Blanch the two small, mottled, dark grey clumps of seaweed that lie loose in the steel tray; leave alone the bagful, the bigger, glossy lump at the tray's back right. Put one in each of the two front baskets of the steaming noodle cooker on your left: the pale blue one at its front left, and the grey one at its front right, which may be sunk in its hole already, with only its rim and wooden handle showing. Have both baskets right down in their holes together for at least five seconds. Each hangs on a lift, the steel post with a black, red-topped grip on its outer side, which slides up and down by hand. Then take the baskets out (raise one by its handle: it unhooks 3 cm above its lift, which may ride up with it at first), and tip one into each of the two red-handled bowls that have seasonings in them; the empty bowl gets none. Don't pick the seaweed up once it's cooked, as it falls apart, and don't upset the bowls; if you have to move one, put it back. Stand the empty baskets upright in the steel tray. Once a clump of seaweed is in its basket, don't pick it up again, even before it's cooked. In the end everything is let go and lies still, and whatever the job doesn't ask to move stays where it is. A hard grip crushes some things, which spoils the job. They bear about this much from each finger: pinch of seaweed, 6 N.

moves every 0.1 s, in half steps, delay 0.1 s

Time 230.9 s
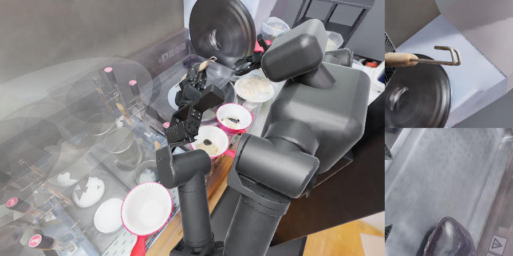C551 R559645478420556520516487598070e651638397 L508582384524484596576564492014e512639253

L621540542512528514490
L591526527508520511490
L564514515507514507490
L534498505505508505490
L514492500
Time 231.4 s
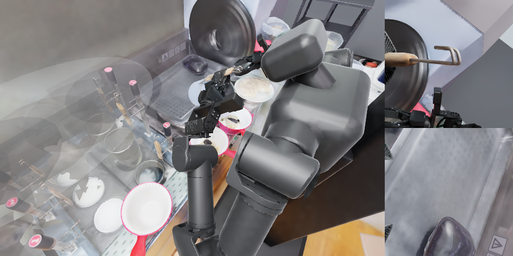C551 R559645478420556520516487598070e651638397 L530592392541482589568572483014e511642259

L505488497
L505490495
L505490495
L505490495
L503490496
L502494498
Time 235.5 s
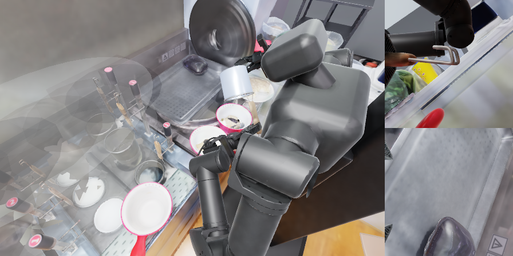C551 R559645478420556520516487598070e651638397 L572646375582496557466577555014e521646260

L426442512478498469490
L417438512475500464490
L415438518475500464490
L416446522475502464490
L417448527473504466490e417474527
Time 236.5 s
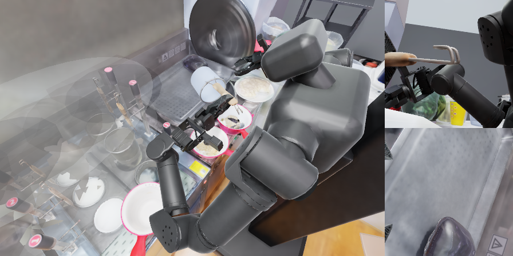C551 R559645478420556520516487598070e651638397 L536615386574475562526596507014e495638273

L431450573452502467490
L429448587449500464490
L431450601449498464490
L436450606452498465490e473480559
L443450613455494463490e482488570
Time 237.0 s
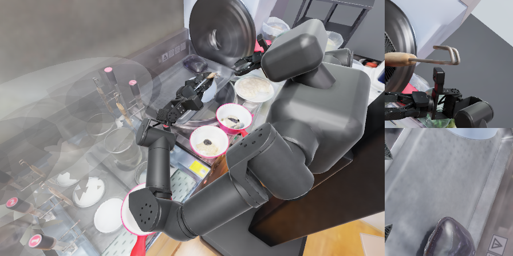C551 R559645478420556520516487598070e651638397 L517603408566483573557575466014e481627281

L441450619457488464490
L444456623456484467490
L446458626458480472490
L449466628457474476490
L453470631455472477490e499446621
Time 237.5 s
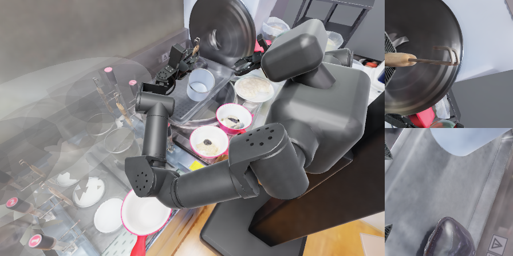C551 R559645478420556520516487598070e651638397 L502595440550499586582533453014e477619302

L461480620460470482490e511444621
L464484608466468485490
L467516586471470490490
L473534573479470493490
L482546540488480496490
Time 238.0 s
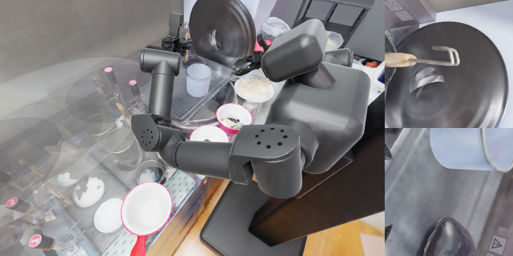C551 R559645478420556520516487598070e651638397 L493598467527524593595507471014e479607327

L496542514498490498490e504510499
L492536503502492500490e494510485
L496530499
L498510500
hold
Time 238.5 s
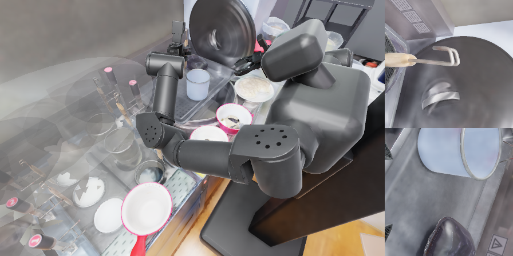C551 R559645478420556520516487598070e651638397 L492607470519527594598505479014e481609329

L496500501
L496500501
L496500501
L496500501
hold
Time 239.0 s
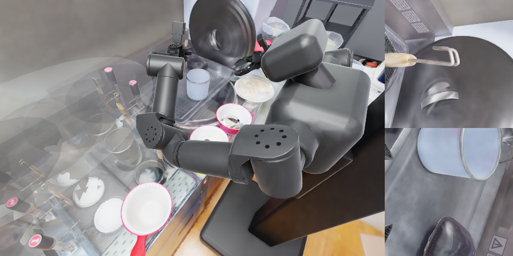C551 R559645478420556520516487598070e651638397 L492607470519527594598505479014e481609329

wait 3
L498500500500498500524
L498500500500498500524
L495492467500500500521
L489484438498500500509
L476482402503494496500e464516412
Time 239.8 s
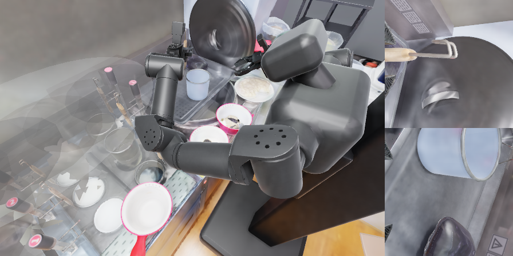C551 R559645478420556520516487598070e651638397 L491606466519527594598505479036e480610324

L477480380507492493500e471534389
L470502368512486490500
L473514367516480486500
L477534367518476484500
L479540368518476484500
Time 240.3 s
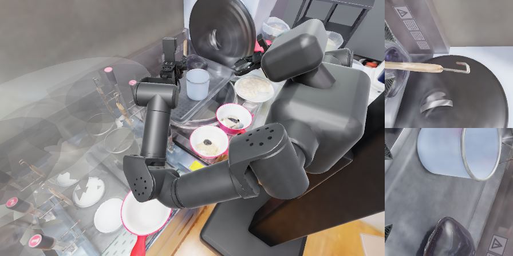C551 R559645478420556520516487598070e651638397 L483604436508516598600499492037e478621295

L482550368518474486500
L480554368518470488500e591544345
L486562371516470490500e604528353
L486566371515468492500
L490570371513468496500
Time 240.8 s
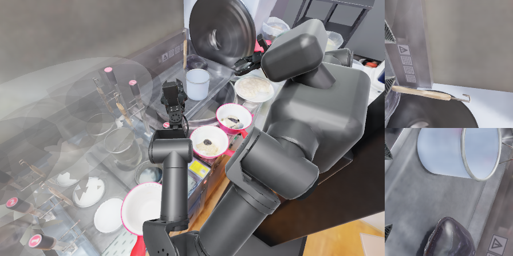C551 R559645478420556520516487598070e651638397 L477613403483497598598491517038e496631258

L496576372508466497500
L497582376506464499500
L501586379504464499500e602482434
L500600385500464498500e608496453
L497606391498462500500
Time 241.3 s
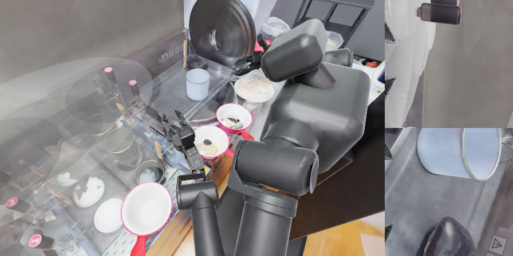C551 R559645478420556520516487598070e651638397 L475629373454486588589490545038e519627236

L492616404494458501500
L490624416490456501500
L474618442490458499500
L459608464490460499500e576558561
L447558501494474501500e538552560
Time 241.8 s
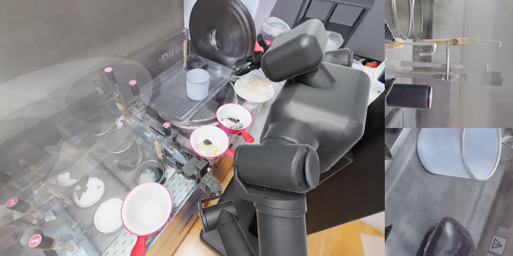C551 R559645478420556520516487598070e651638397 L471656352426489567567496574038e541633237

L440522526498488500500
L443494532
L456494528
L476496515500498500462
L489498505500498500462
